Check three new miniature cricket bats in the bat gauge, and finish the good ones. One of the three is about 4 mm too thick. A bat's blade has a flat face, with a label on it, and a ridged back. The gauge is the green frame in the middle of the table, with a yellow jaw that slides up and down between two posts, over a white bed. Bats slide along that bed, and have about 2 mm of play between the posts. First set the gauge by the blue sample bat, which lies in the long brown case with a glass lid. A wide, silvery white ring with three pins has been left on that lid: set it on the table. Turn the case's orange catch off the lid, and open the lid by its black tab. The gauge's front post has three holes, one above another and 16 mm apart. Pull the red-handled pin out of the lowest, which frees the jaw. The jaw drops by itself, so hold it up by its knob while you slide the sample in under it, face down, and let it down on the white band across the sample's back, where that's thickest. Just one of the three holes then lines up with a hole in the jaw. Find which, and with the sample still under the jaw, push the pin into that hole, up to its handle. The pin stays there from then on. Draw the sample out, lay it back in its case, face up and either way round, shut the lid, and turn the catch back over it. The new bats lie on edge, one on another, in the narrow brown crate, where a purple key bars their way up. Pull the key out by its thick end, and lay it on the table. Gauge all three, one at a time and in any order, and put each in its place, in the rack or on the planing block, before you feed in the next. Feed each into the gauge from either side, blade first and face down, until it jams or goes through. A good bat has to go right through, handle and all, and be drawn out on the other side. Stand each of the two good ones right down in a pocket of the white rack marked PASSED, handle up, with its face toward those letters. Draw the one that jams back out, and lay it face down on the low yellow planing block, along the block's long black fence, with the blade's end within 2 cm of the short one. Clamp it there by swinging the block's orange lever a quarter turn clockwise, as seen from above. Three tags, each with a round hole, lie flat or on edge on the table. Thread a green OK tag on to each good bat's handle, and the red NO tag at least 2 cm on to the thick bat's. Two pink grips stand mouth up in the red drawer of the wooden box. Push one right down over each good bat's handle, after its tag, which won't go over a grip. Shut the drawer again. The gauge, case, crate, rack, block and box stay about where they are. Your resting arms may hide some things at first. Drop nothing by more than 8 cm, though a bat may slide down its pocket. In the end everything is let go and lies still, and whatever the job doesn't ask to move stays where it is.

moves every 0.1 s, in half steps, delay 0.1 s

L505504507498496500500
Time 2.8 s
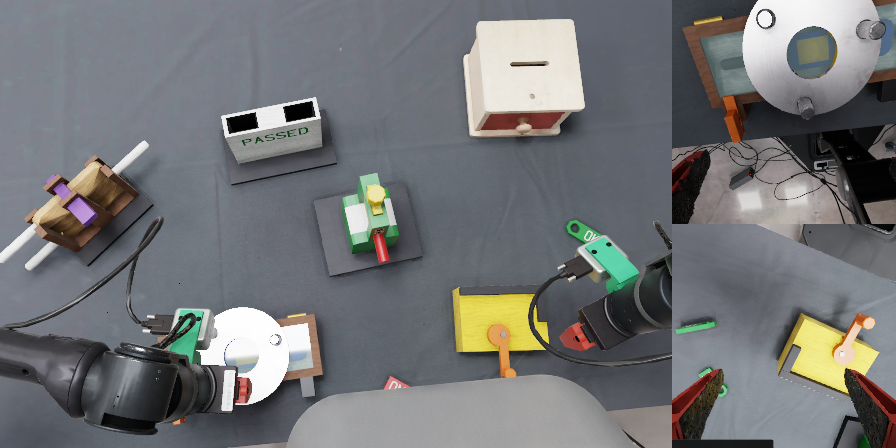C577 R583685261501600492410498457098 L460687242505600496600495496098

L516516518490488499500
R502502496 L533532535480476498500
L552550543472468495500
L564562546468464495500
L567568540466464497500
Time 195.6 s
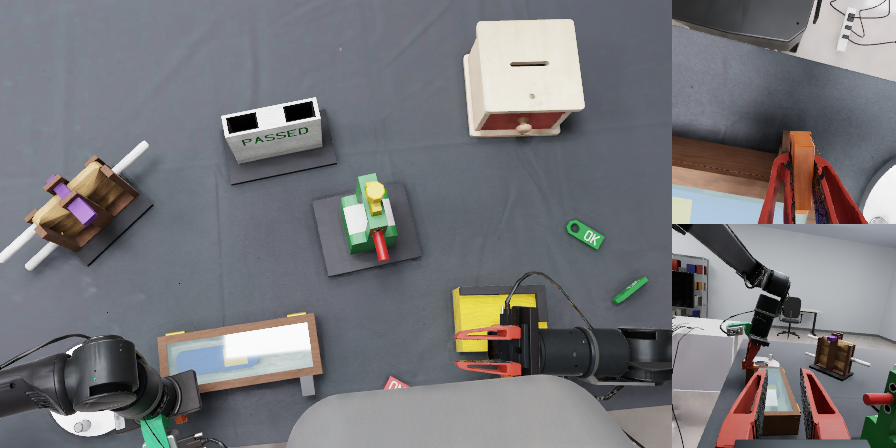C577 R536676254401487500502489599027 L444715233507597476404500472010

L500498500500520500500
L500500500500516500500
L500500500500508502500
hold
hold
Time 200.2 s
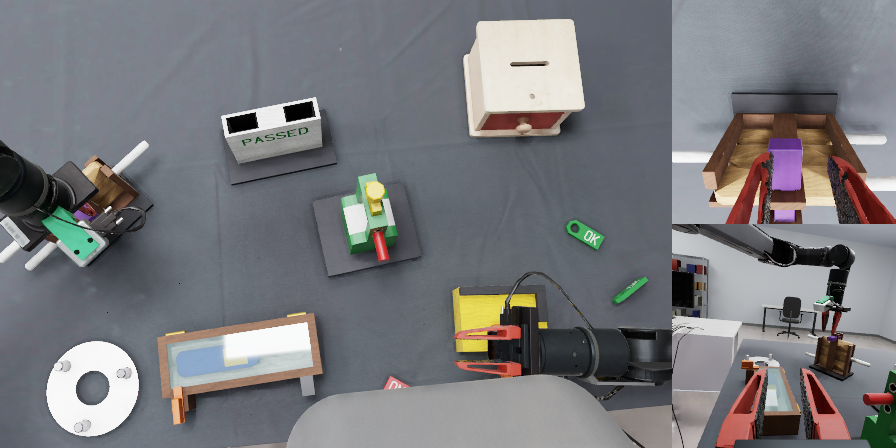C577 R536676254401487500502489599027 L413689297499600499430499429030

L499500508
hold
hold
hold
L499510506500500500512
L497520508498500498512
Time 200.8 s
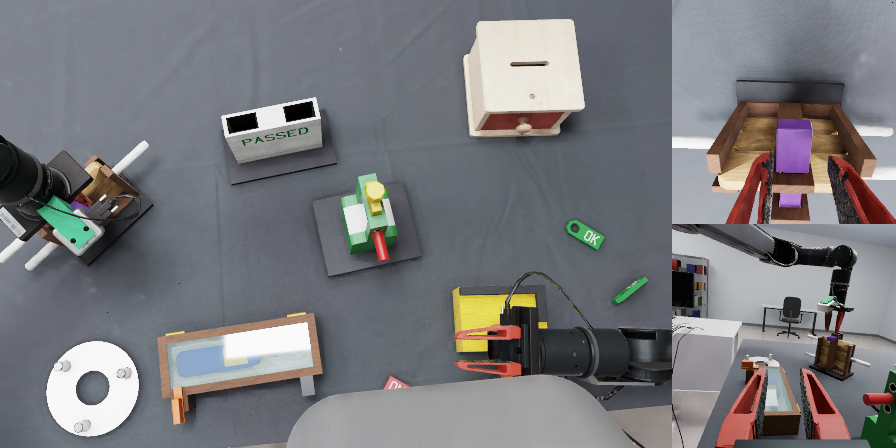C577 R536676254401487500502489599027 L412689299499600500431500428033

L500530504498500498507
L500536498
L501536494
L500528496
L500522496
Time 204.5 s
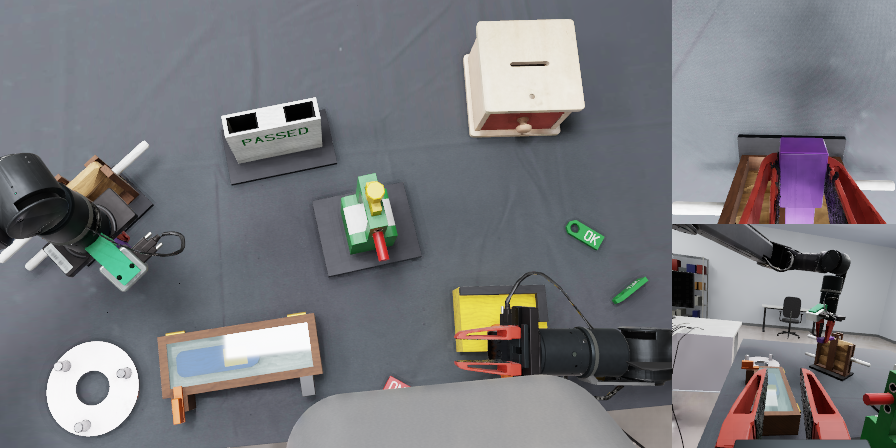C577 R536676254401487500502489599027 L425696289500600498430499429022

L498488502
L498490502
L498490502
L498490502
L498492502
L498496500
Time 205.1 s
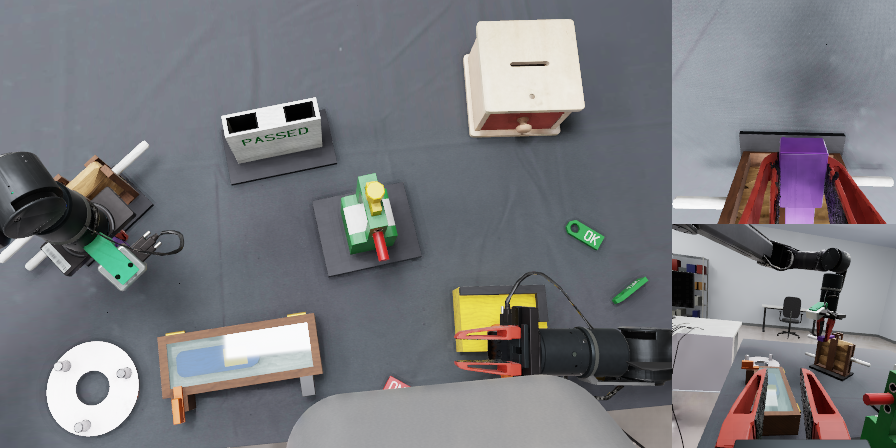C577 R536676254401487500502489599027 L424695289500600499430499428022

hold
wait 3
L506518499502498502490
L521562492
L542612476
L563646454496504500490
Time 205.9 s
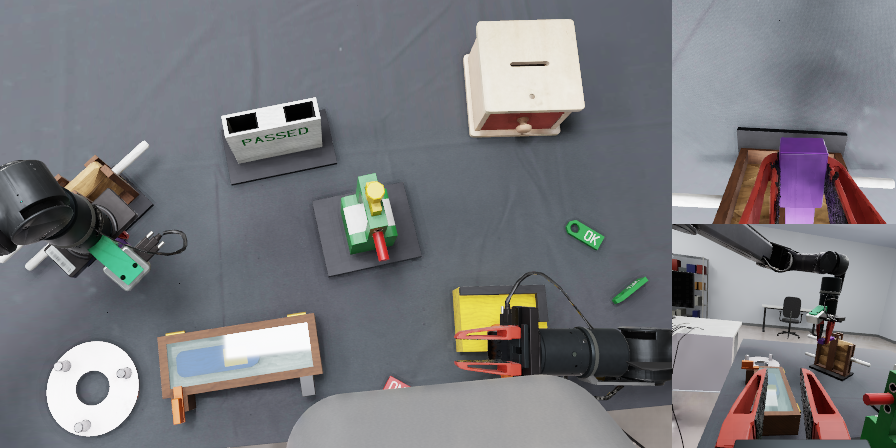C577 R536676254401487500502489599027 L425700289498600502433500426022

L574642443494506497490
L561602449492506495490
L535552469494506495490
L515518489
L506506499
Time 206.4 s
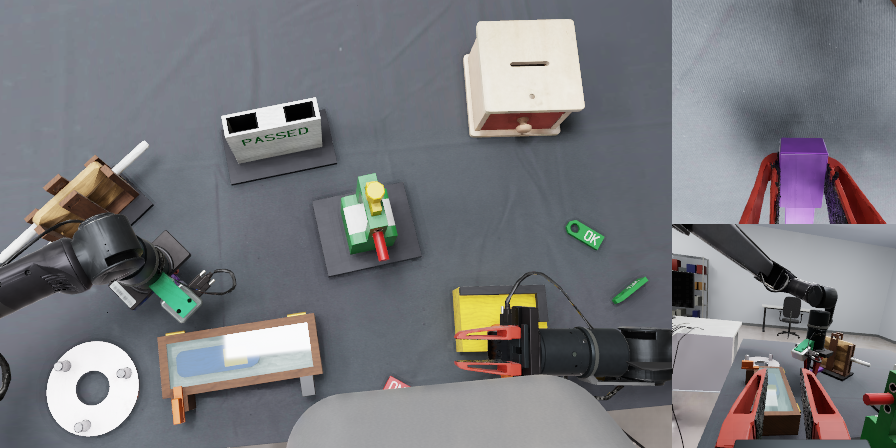C577 R536676254401487500502489599027 L435722281499600499431499428022

L506504501
L504504500
L504504500
L504504498
hold
hold
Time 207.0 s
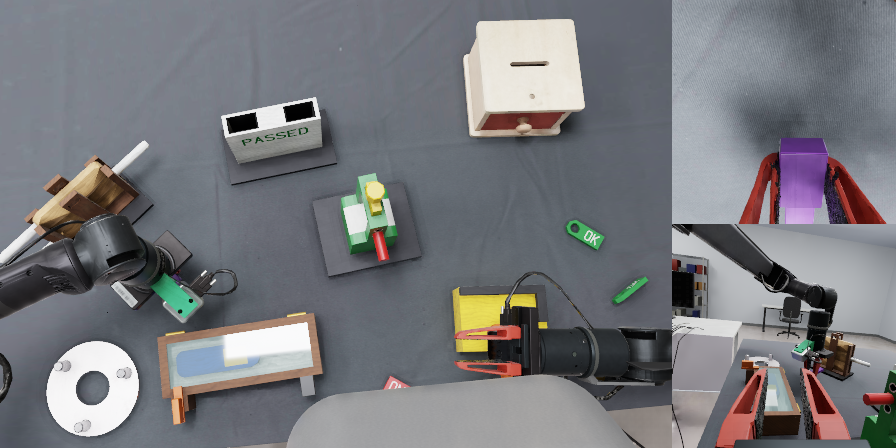C577 R536676254401487500502489599027 L435722281499600500431499428022

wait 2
L498512500
L498524500
L498528498
L498520498
L500512498
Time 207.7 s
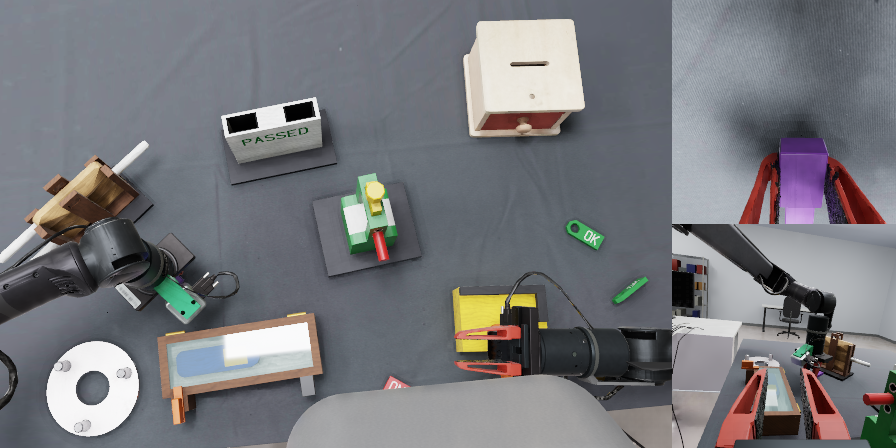C577 R536676254401487500502489599027 L436726281499600500430500428022

L500508500
L498508500
L498506500
L498504500
hold
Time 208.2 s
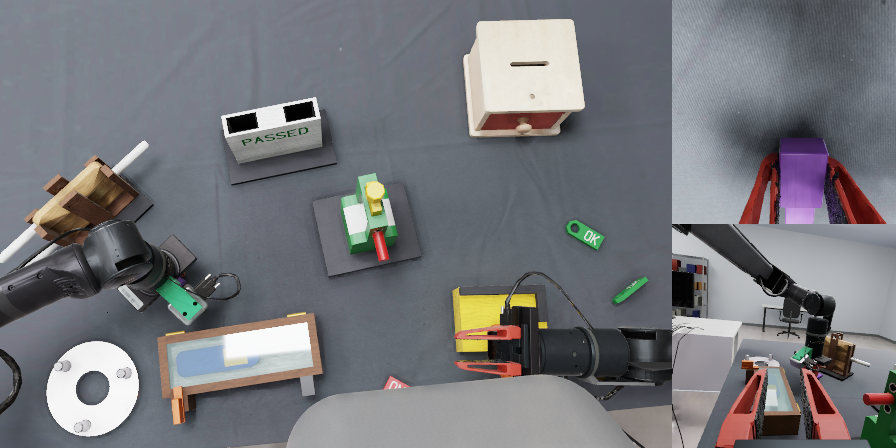C577 R536676254401487500502489599027 L436728281499600500430499428022

hold
L498500502500500500521
L498500502500500500521
L498500500500500500517
hold
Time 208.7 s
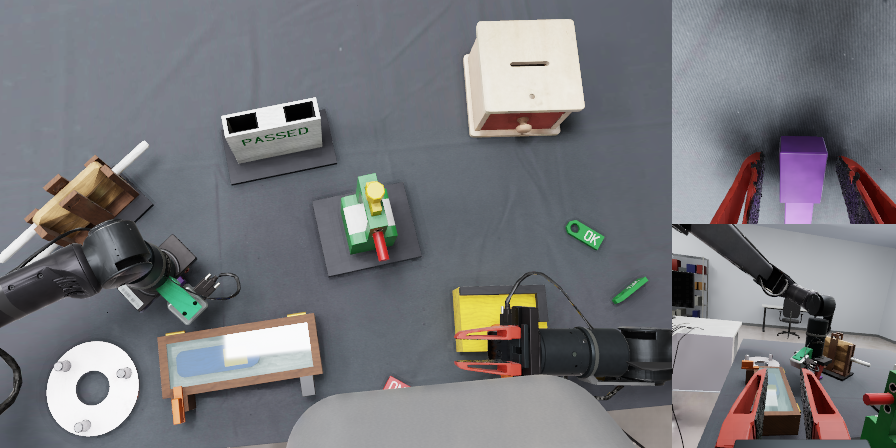C577 R536676254401487500502489599027 L436728281499600500430499428040

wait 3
L498488500
L498476500
L498468502
L498462504
L496462504
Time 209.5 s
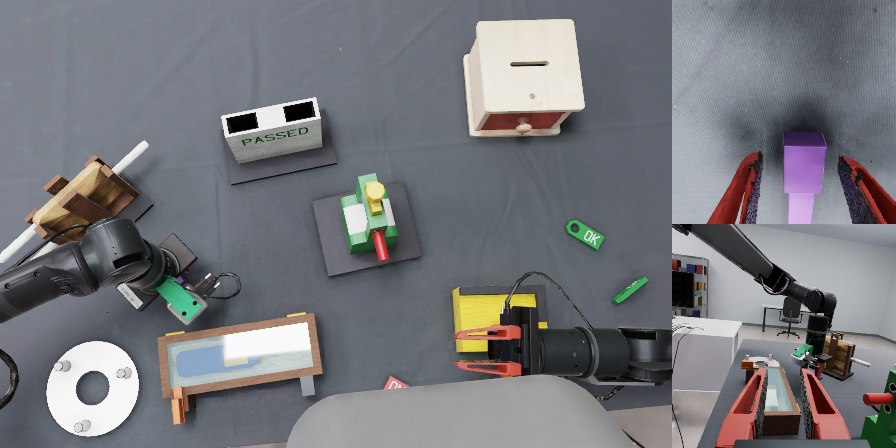C577 R536676254401487500502489599027 L437725281500600499429500429041

L496472504502498502500
L494472503
L496468502
L496476502
L496486504
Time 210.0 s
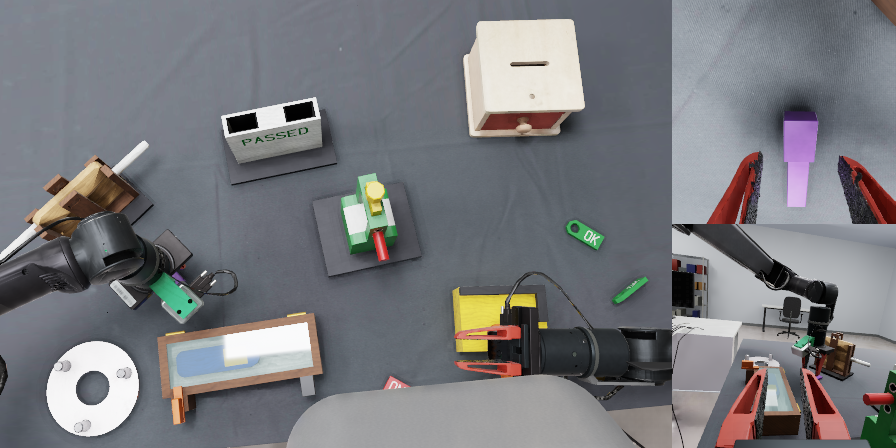C577 R536676254401487500502489599027 L436718281500600500430500429041

L498494500
L498496500
L498496500
L498496500
L498496500
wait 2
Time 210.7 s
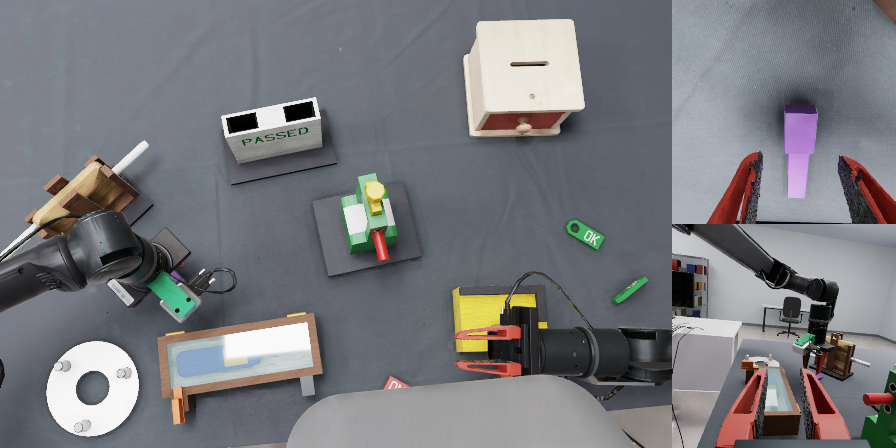C577 R536676254401487500502489599027 L436717281499600500430500429041

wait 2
L500500500500498500500
L498504504502494496500
L491508507507492493500
L483514508511486489500
L475516510513480487500
L467520507515476485500
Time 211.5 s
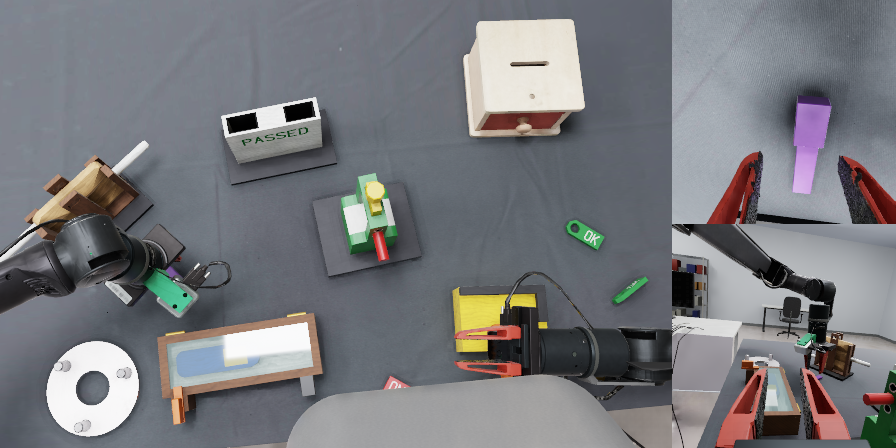C577 R536676254401487500502489599027 L435718284505600506435508424041

L461518510520474484500
L449516507522474484500
L439512504522472484500
L432506502524472482500
L426498499526472482500
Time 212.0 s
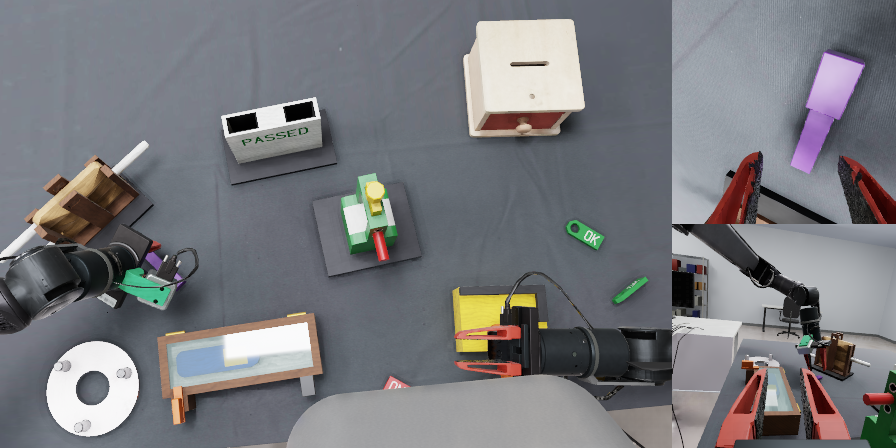C577 R536676254401487500502489599027 L428719288518594529455534417041

L418490492528474482500
L415482486528478484500
L410476476525478486500
L412468470527482486500
L415460460525486486500
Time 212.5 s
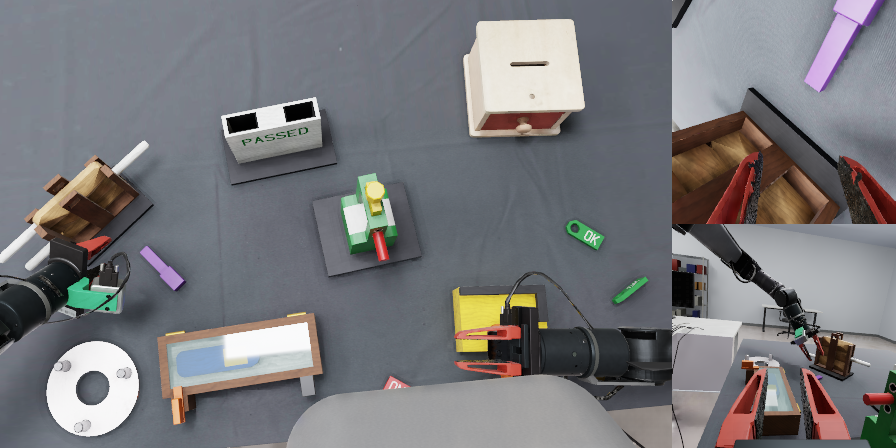C577 R536676254401487500502489599027 L412713289527578556478562424041

L420456452523488488500
L425450447523492490500
L435448440521496492500
L444448437517498494500
L454448435515500493500
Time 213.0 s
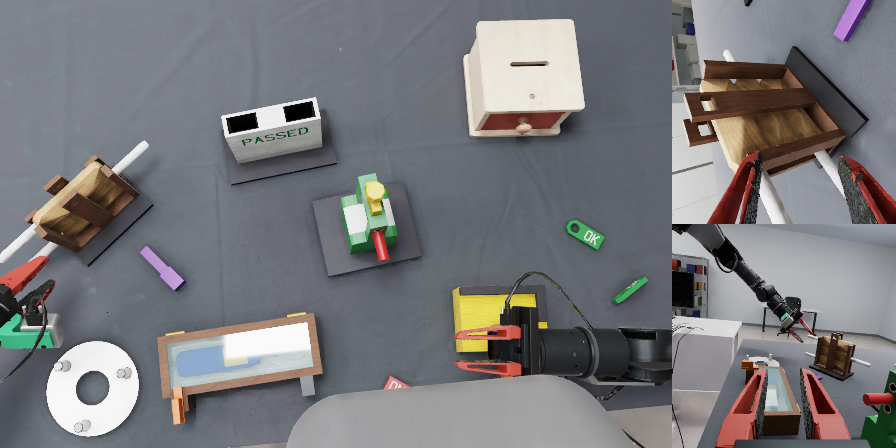C577 R536676254401487500502489599027 L399699279533560573490579440041

L462448434513504493500
L468454437509504495500
L473458441506504497500
L483464448504504496500
L486472457504504498500
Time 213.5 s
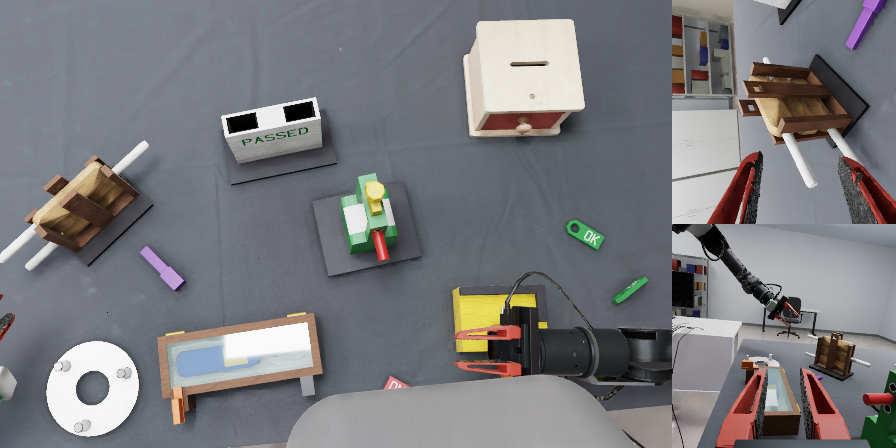C577 R536676254401487500502489599027 L394686267540548578494586450041

L489482467502504498500
L492492477
L495500489
L497502494
L500504496
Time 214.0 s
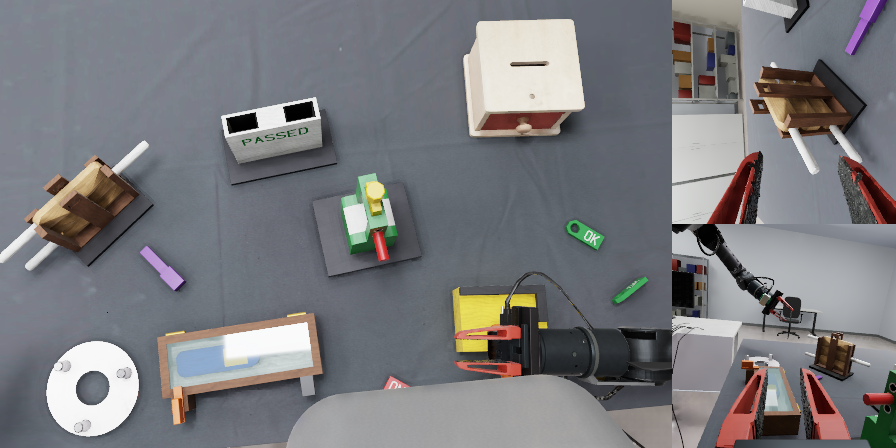C577 R536676254401487500502489599027 L392682262542546578494587451041

L500502496
L498504496
L498504496
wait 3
L500502504502502500500
L503508514506504497500
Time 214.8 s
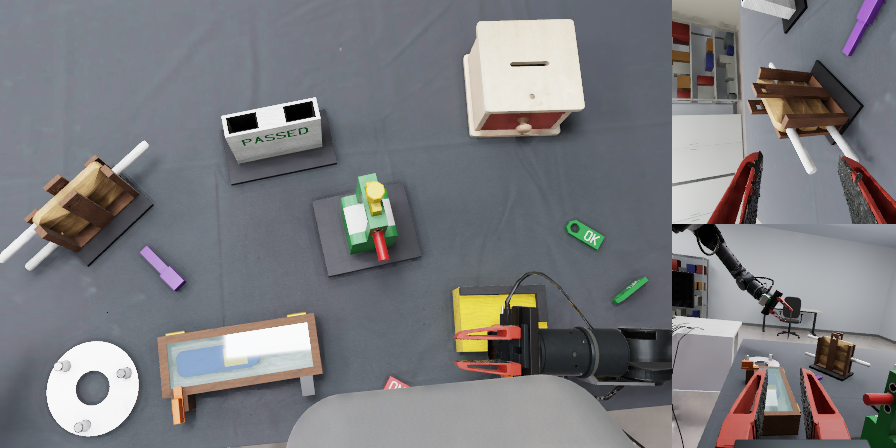C577 R536676254401487500502489599027 L392682261542547578494587451041

L505518529513506493500
L510532543517506490500
L511544555521506488500
L510550561527502486500
L508556565531498489500
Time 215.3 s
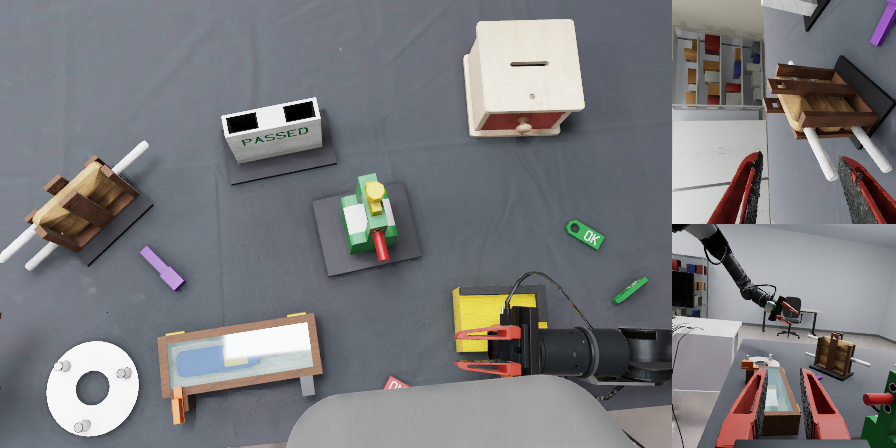C577 R536676254401487500502489599027 L390686269546532583496594466041

L504564563531492491500
L501566556529488495500
L500566548526484496500
L499560536522484498500
L502552524514486499500
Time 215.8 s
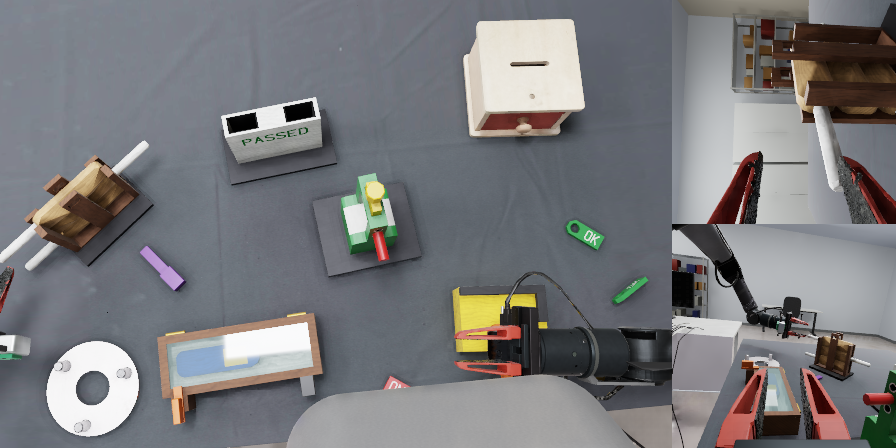C577 R536676254401487500502489599027 L386697283537506593499600494041

L507536515508492499500
L507518507
L506508505
L504502502
hold
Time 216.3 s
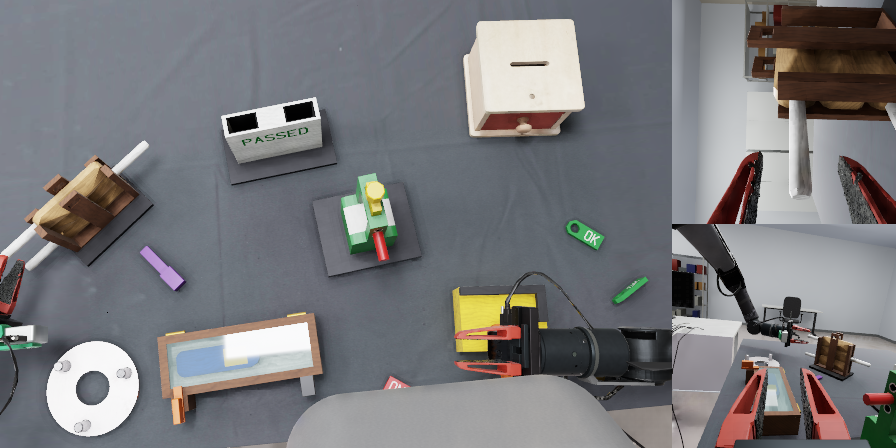C577 R536676254401487500502489599027 L386702285533501595499600499041

hold
L504502502
hold
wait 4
L499498506500500500489
L501494512500502502489
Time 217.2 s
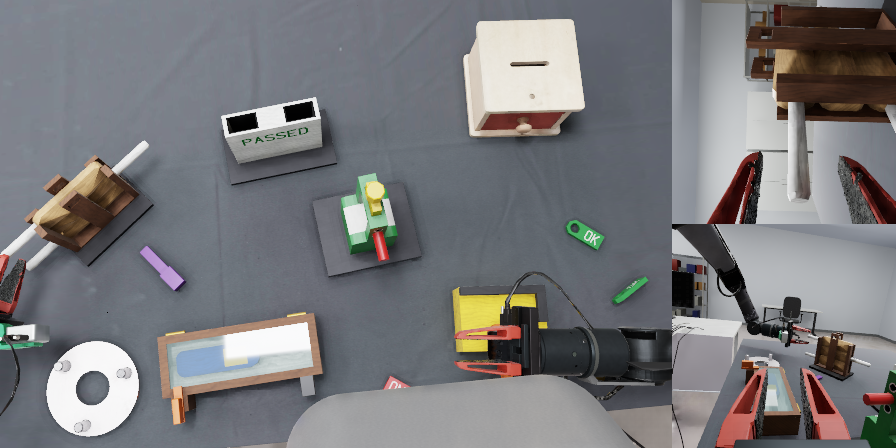C577 R536676254401487500502489599027 L386702286533501595499600499039

L504494522500502500494
L507494531
L511496535
L511496535
L508494527
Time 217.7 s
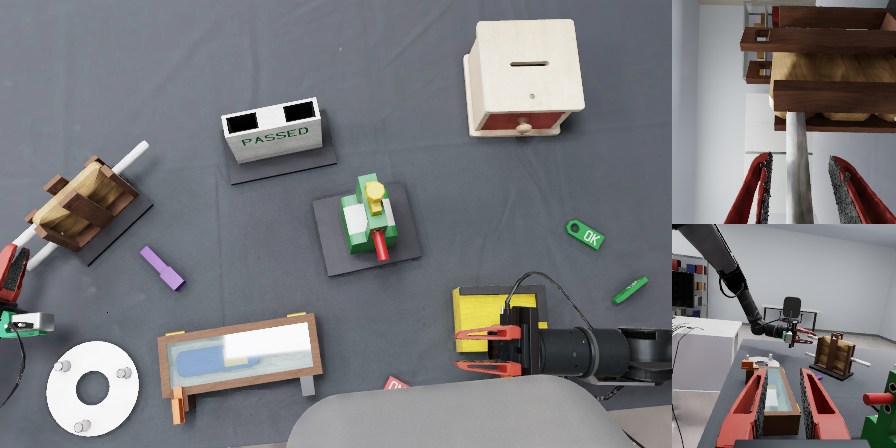C577 R536676254401487500502489599027 L388703290533502594499600499031

L504494520
L503496516
L501496514
L501496512
L499498508
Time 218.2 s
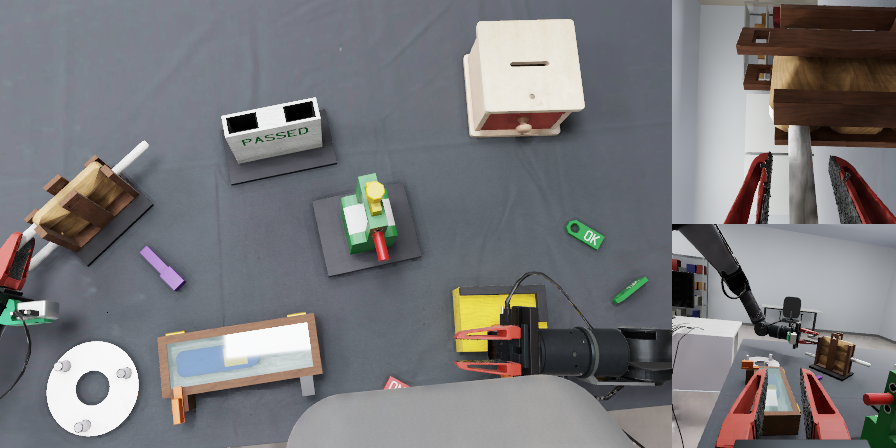C577 R536676254401487500502489599027 L389702294533501594499600499031

L497498506
L498496504502500502469
L498496502502500502469
L498496502502500500484
L498498502500500500489
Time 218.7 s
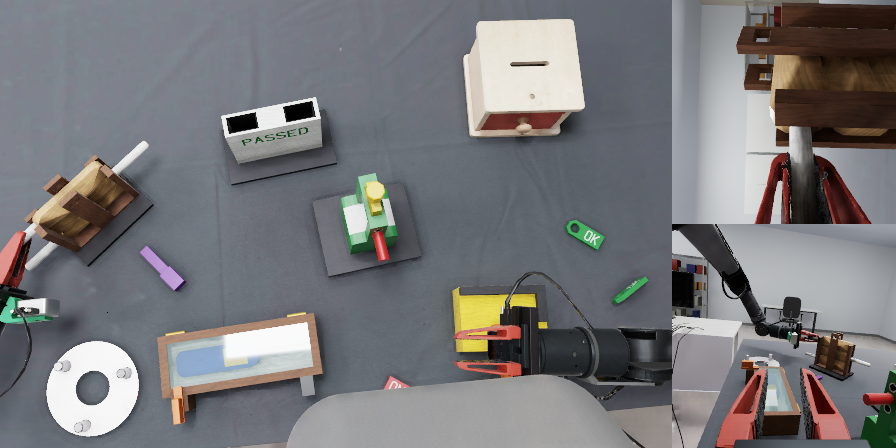C577 R536676254401487500502489599027 L389702294533501594499600499012

L498500502500500500489
L498498502500500500489
L496490500
L494482497
L496472498
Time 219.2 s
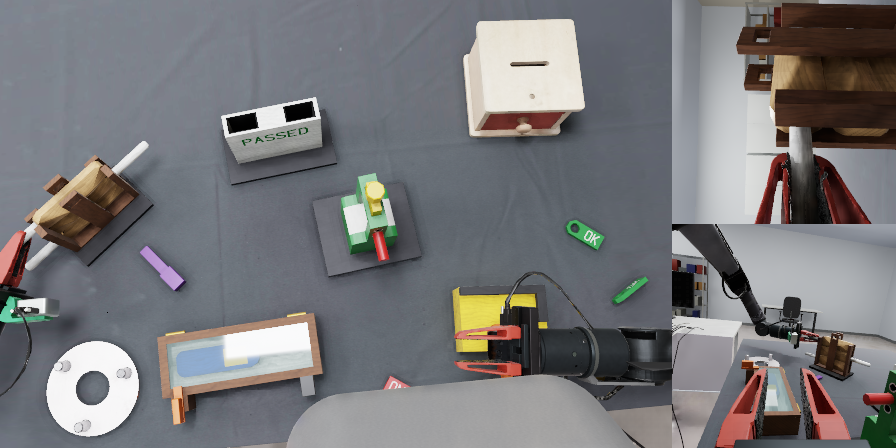C577 R536676254401487500502489599027 L389702295534501594499600499012

L496464498
L496460498
L494460497
L496460498
L496468500
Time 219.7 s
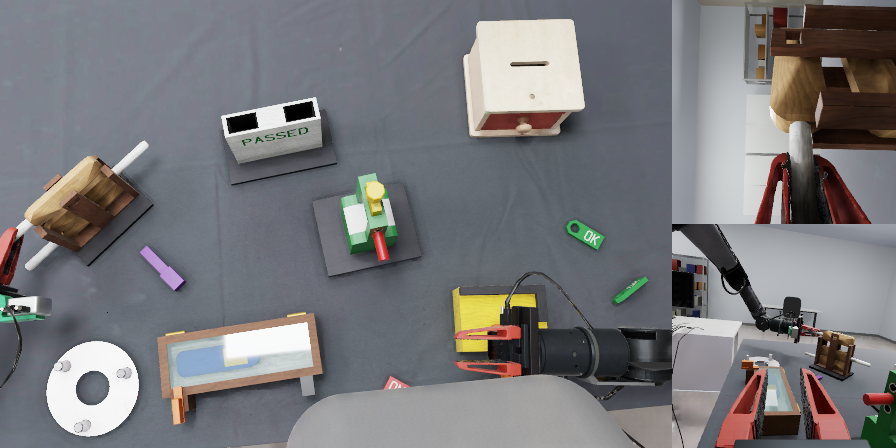C577 R536676254401487500502489599027 L389696294534502594499600498012

L496468500
L498466500
L496460498
L496460498
L496460498
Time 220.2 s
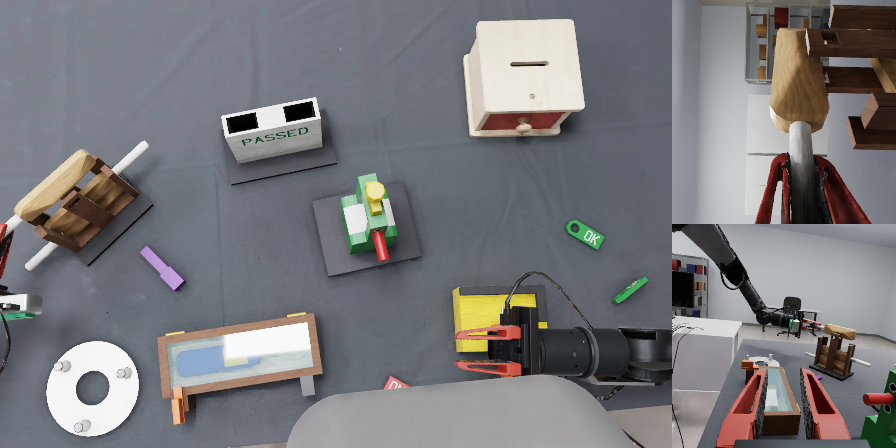C577 R536676254401487500502489599027 L389689295534502594499600498012

L496468498
L496478500
L498490500
L502494498
L502494498
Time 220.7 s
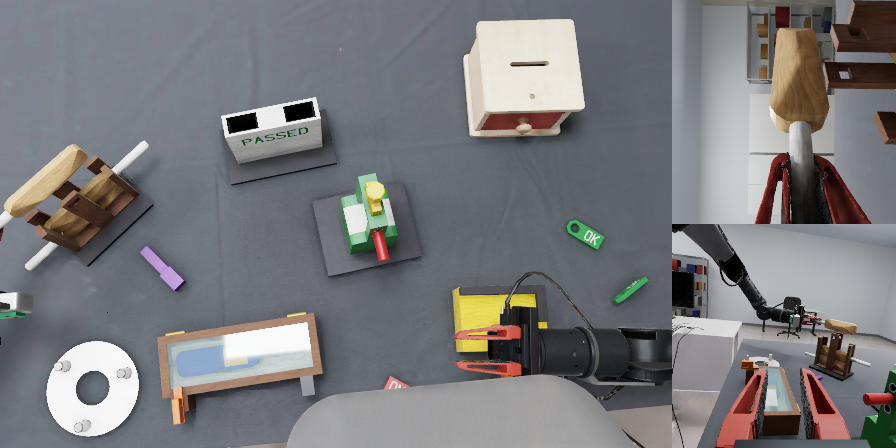C577 R536676254401487500502489599027 L389685295533502594498600499012

L502494498
L500496498
L500496498
hold
L497492506500498500490
L490480519498492502490
L487462535494486503490
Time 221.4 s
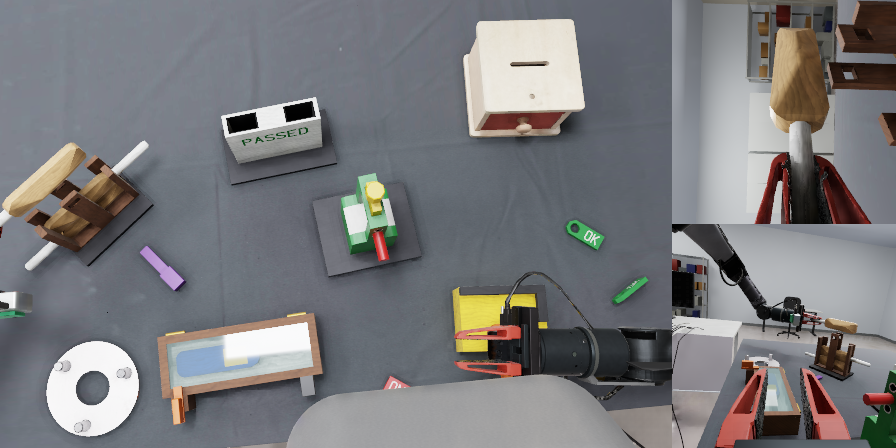C577 R536676254401487500502489599027 L388684295532502595499600498012

L490442541492484503490
L498428540492486501490
L513422531490492499490
L530424521488500499490
L539428510488506497490
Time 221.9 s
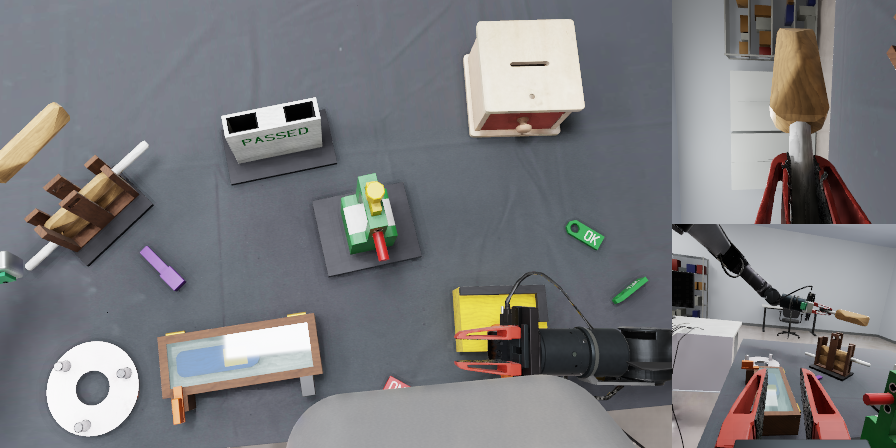C577 R536676254401487500502489599027 L389673303522514597500599486012

L538440502492506497490
L524458498498504500490
L510478499
L502492500
hold
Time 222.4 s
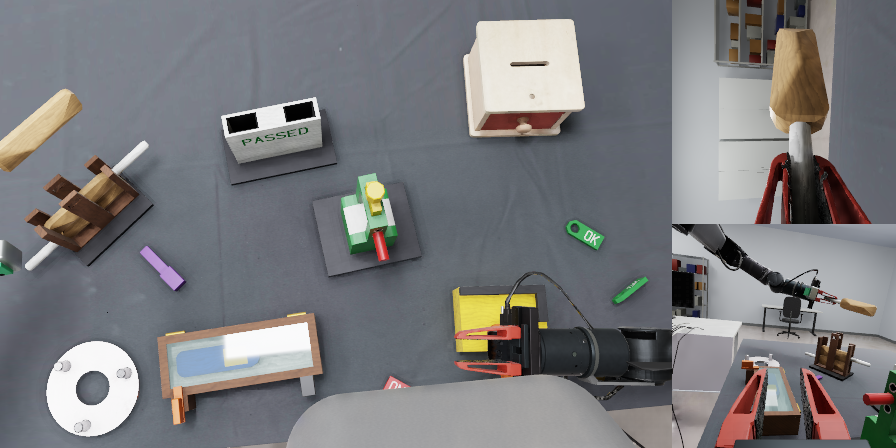C577 R536676254401487500502489599027 L396663304525518595501598481012

hold
hold
hold
L508512503494502497490
L525540510483506486490
L555574517468510473490
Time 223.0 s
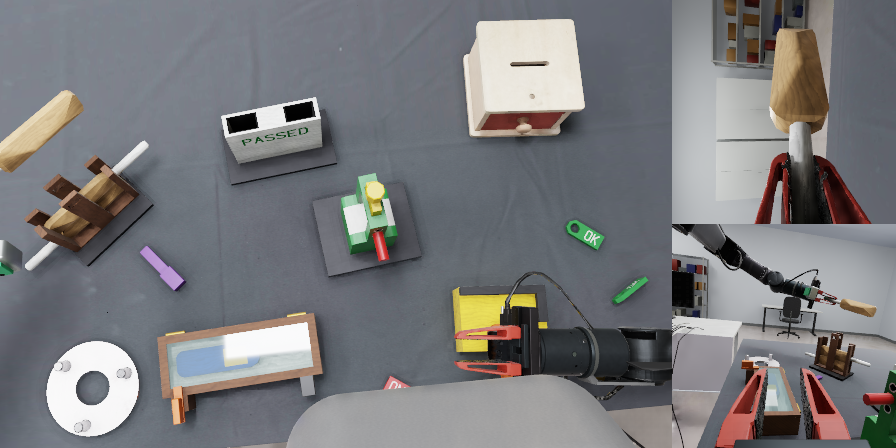C577 R536676254401487500502489599027 L396665303526520594503598478012

L589608520451516461490
L627626514440522450490
L654630502431526443490
L678620484427530441490
L688598467427534443490
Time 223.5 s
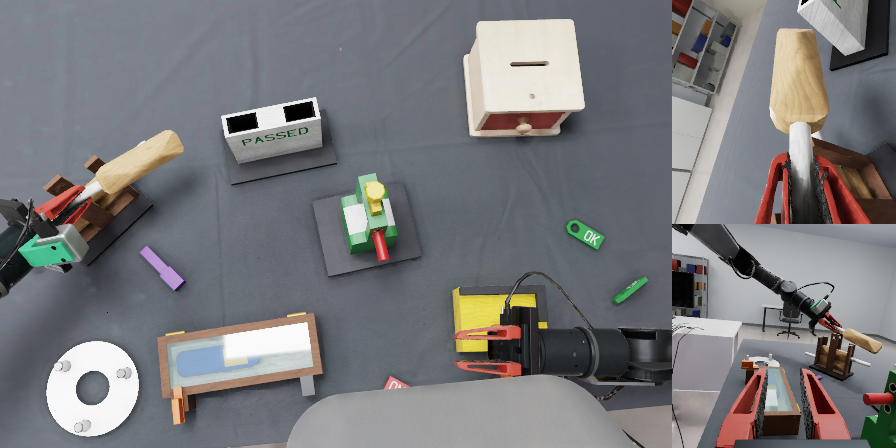C577 R536676254401487500502489599027 L421689304552546572530569434012

L687574451427534445490
L672548446434532450490
L647526447446530459490
L613512456457524468490
L571506470472516479490
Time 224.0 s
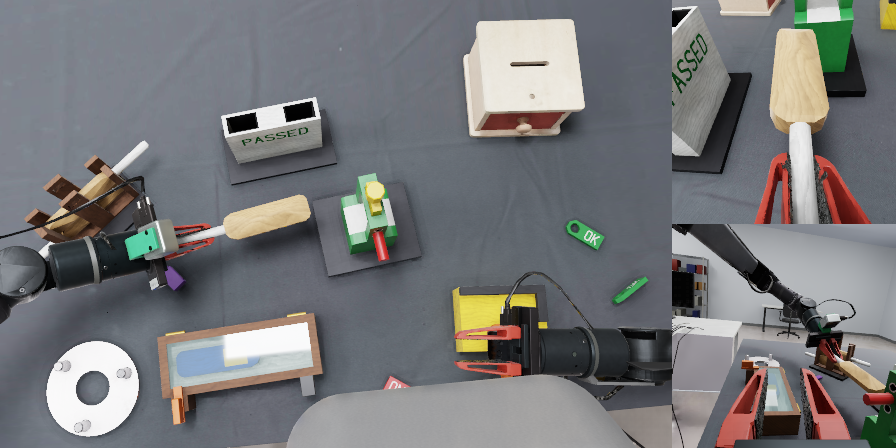C577 R536676254401487500502489599027 L458701292585545527526509404012

L533506487487508491490
L513508495
L504506496
L502506496
L500506496
L500506496
L500504498
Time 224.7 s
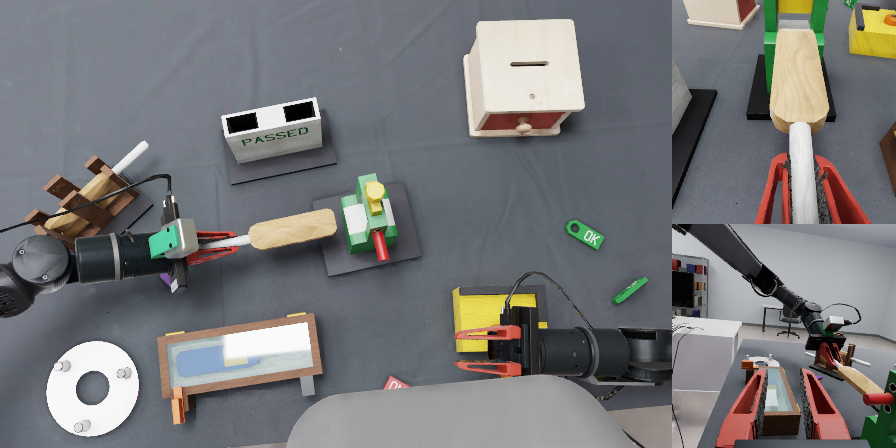C577 R536676254401487500502489599027 L465701290589541519521500402012

hold
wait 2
R499504514502500498500
R498516546510498499500
R496528582520496498500
R494528604528492497500
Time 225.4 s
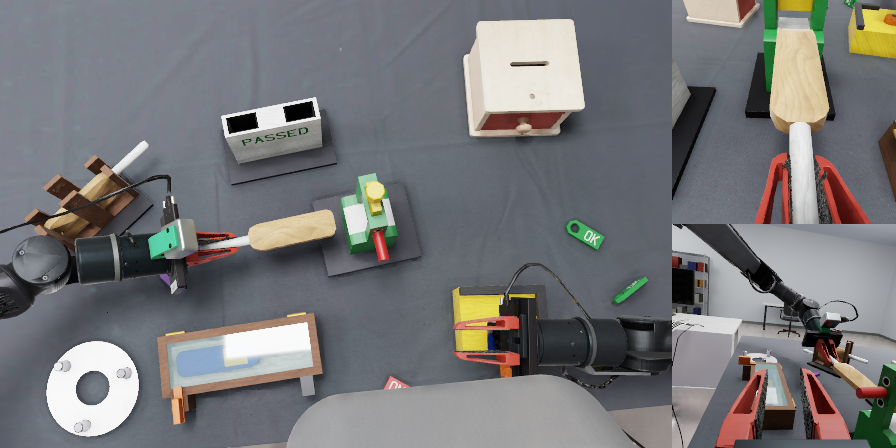C577 R536679259401488499501487599027 L465702290589541519521499402012

R493522598527490494500
R494512570518494496500
R495502532508498499500
R497498508
hold
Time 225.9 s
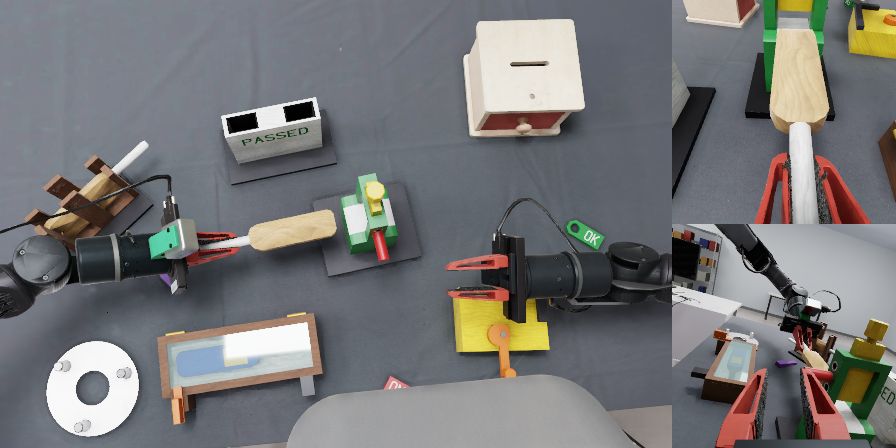C577 R536684275400492494496473596027 L465702290589541519521499402012

R498496500
R498496500
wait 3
R500502504
R497508514498496498500
R493520531494494495500
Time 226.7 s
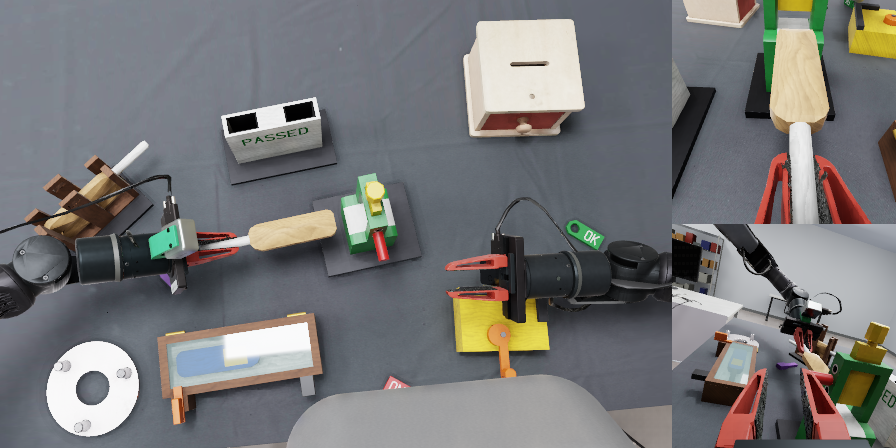C577 R536683275401492492495474596027 L465702290589541519521499402012

R490528547493494493500
R485536555491492489500
R482538563489490487500
R482540569490490483500
R481540571488492481500
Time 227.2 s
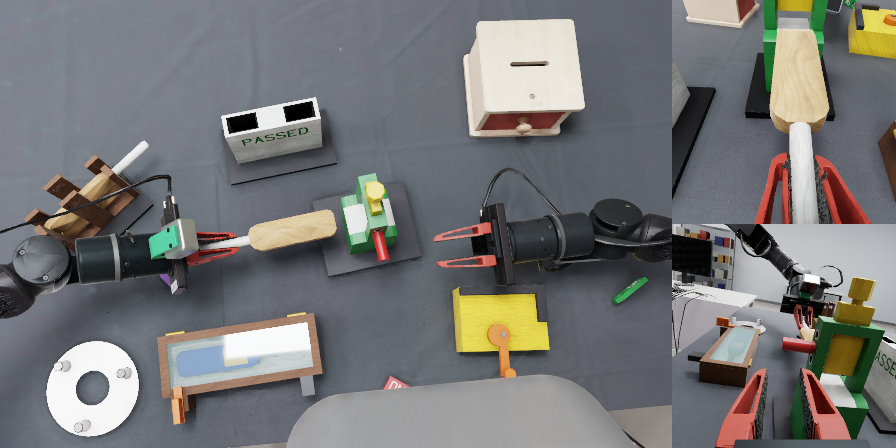C577 R533692287401500485485485598027 L465702290589541519521499402012

R482538569488494481500
R484534563490494481500
R485528553490496481500
R490520543493498485500
R494512526497500492500
